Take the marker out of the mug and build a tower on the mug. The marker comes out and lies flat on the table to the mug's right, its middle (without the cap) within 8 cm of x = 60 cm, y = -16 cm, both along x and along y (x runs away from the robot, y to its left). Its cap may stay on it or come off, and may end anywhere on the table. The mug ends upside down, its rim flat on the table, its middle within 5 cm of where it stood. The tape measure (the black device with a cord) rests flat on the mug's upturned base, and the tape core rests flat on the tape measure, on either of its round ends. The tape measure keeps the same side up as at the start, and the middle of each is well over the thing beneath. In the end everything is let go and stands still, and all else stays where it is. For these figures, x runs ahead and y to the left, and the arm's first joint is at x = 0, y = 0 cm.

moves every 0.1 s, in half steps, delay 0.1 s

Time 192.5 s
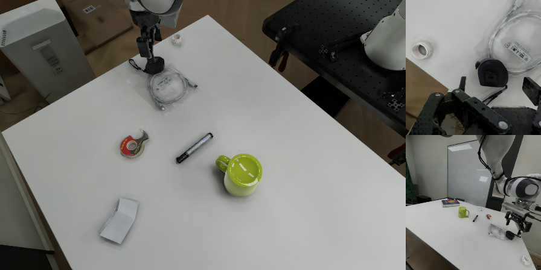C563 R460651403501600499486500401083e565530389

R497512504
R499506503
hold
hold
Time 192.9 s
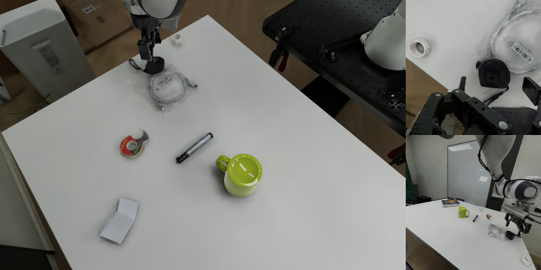C563 R460652403500600500487500401083e564531389

hold
hold
R500516500503496501500
R501534497501494502500
R502550495500492500500
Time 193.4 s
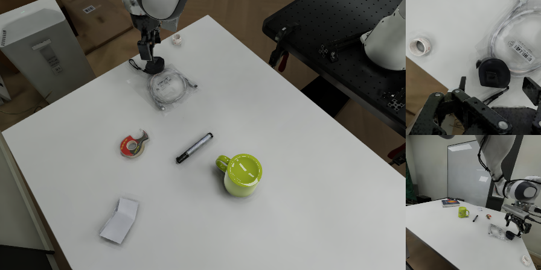C563 R460653403500600500489500401083e564532389

R503560496500492500500
R502554499
R498542501
R494532501
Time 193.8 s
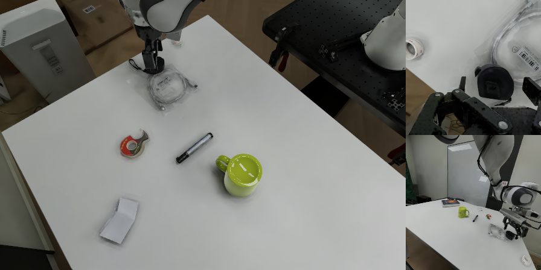C563 R461662402500600500492500400083e563535389

R493526499
R490526498
R490528498
R488520499
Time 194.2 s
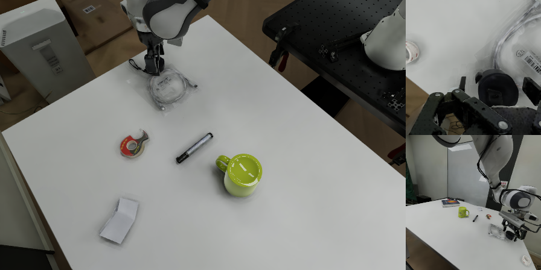C563 R461665402500600501493501400083e562537390

R489514501
R488506499
R488502499
R490502498500500500460
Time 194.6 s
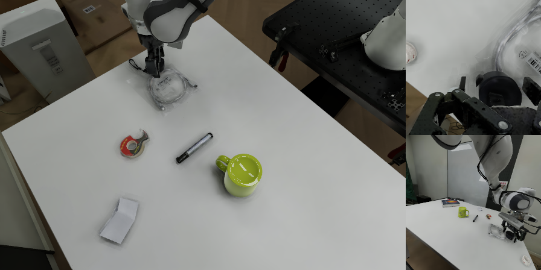C563 R461667402500600501493501400083e561538390

R490502498500500500460
R493504499500500500460
R493504499500500500460
R495504498500500500460
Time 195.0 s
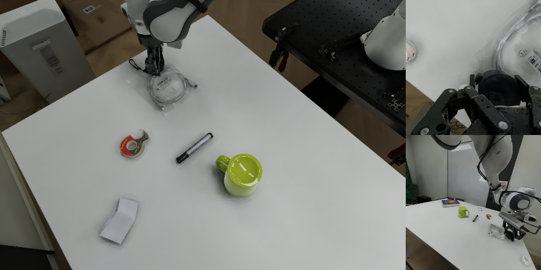C563 R461667402500600501493501400052e561538390

R493504499500500500460
R493504499500500500460
R493504499500500500460
R493502499
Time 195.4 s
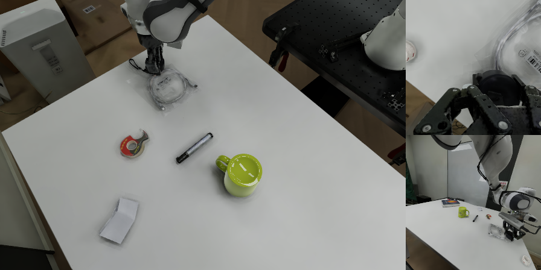C563 R461667402500600501493501400052e561538390

R493502499
R495504498
R496504500
R496484500
R496466500
R500438496
R505412491
R516390483
R531378476
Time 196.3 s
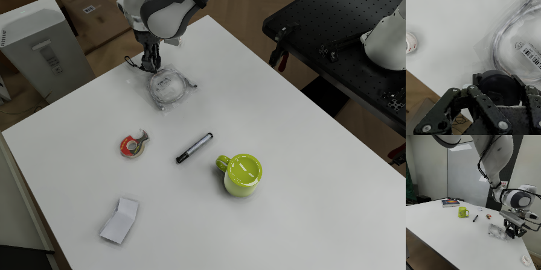C563 R457660401497600500494500400052e563535390

R540392478501504493490
R547410482501506493490
R545440491501506493490
R541464498503506492490
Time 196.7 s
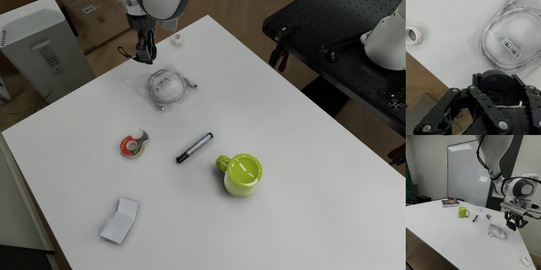C563 R458647398497600499495499400052e566528389

R537478502503506492490
R533484504504506494490
R530484503504508494490
R528482502502508495490
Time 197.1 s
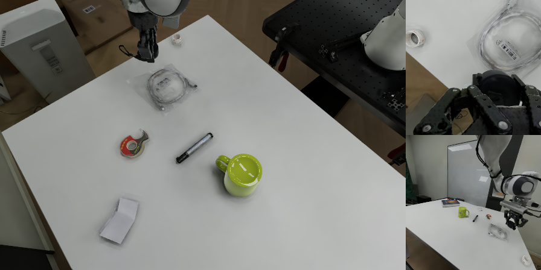C563 R459647398498600499495499400052e567527389

R527480500502506495490
R525478501502506495490
R525478501502506495490
R525478501502506495490
R525478501502506495490
R525478501502506495490
R522480500503506496490
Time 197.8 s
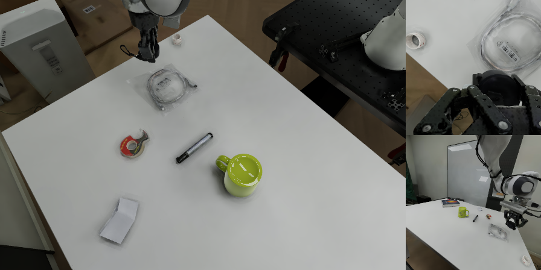C563 R461647398499600500494500400052e567526389

R517486498
R513492498
R508498498
R505502502
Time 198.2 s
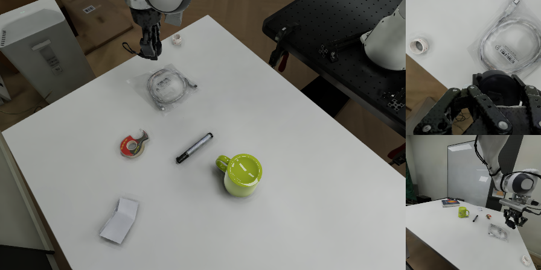C563 R462644398499600500493500400052e568524388

hold
hold
hold
hold
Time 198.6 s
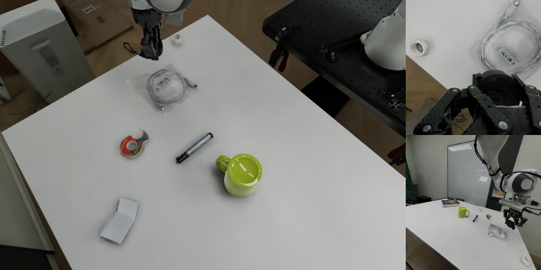C563 R463645398500600501493501400052e569524388

hold
R514496478
R527494456
R542490435
R551486422
R554484420
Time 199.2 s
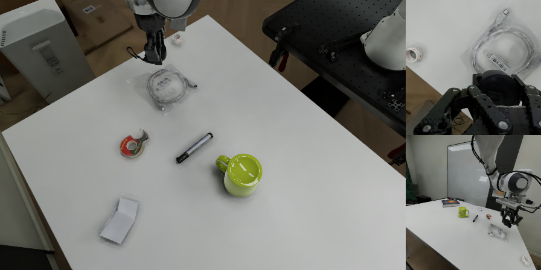C563 R468644390502600501493501400052e571521385

R539486443
R539486448
R539486448
R543486439
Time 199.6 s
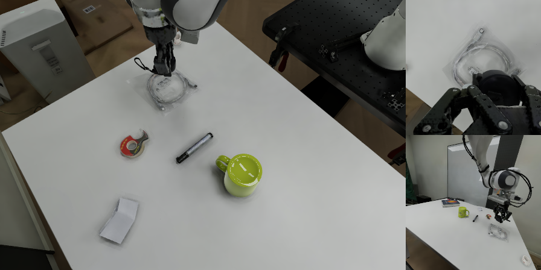C563 R475642380502600501493501400052e576516381

R534488448
R536488442
R537488440498500505490
R541486433498500505490
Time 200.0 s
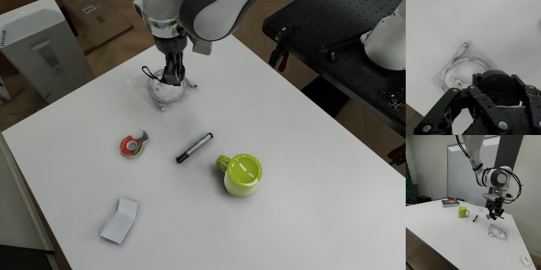C563 R482641370502600501493501400052e581512378

R532488447498500505490
R532486442499500507490
R534486437499500507490
R539484430499502507490
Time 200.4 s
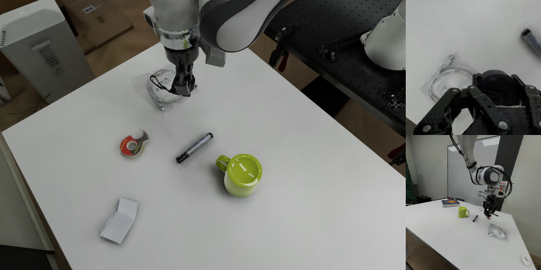C563 R489639361502600501493501400052e585509376

R529486441498502505490
R532486438496500506490
R531486436496500506490
R536484429496500506490
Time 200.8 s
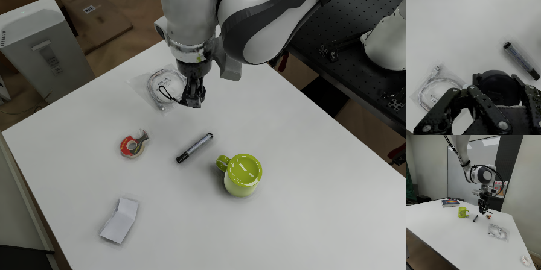C563 R495638351502600501493501400052e590506373

R528486439498500505490
R530486434496500506490
R531486431496500506490
R536484424496502506490
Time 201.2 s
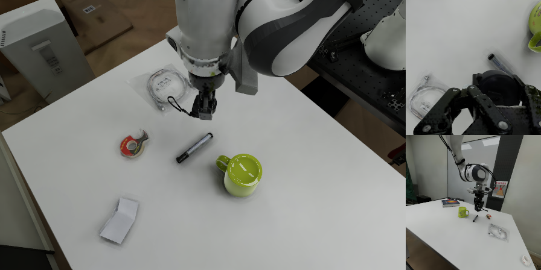C563 R502636341502600501493501400052e594504372

R527486438496502506490
R528486435496500506490
R529486432496500506490
R534484423496500506490
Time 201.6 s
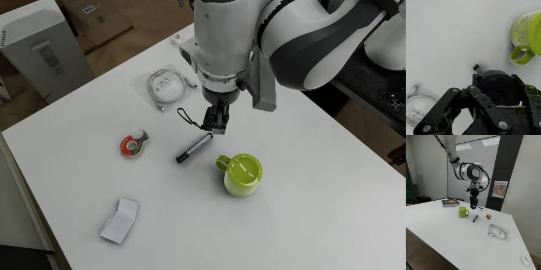C563 R509635332502600501493501400052e598502370

R526486434496500506490
R528486430496500506490
R530488430496502506490
R534488423496502506490
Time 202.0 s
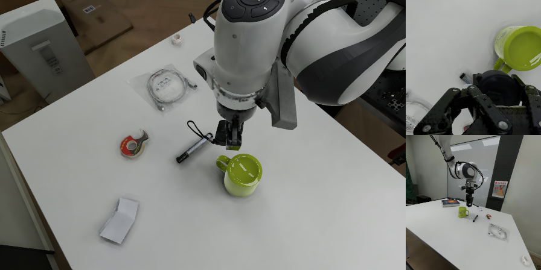C563 R515633322501600501493501400052e601501368

R526488434
R522502440
R515512448
R511520454
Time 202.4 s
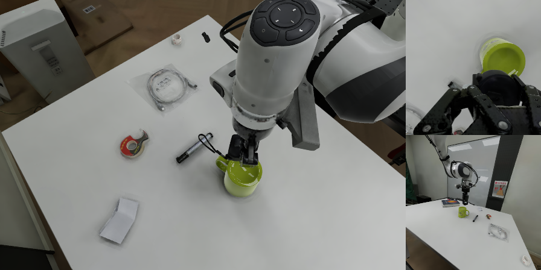C563 R522633313501600501493501400052e603501366

R506522457
R498522463
R491526469
R487528473
